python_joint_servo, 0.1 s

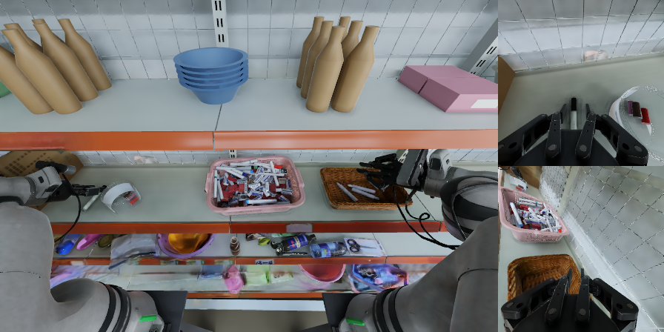R joints 45 -78 -116 -159 -50 165 -102, 433 -404 148, 69 56 -45, 72 -48 51, 23. L joints -57 -65 126 -136 71 171 28, 416 632 35, 63 -15 -76, -21 -98 2, 46. Camera -28 0 622, 70 1 -71, 1 -100 -1
right.servo_j([0.778, -1.367, -2.024, -2.770, -0.866, 2.879, -1.779])
right.gripper.move(0.023)
left.servo_j([-0.995, -1.137, 2.192, -2.376, 1.238, 2.991, 0.484])
left.gripper.move(0.046)

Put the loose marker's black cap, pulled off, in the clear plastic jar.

right.gripper.move(0.024)
left.servo_j([-1.122, -1.155, 2.257, -2.289, 1.288, 3.047, 0.417])
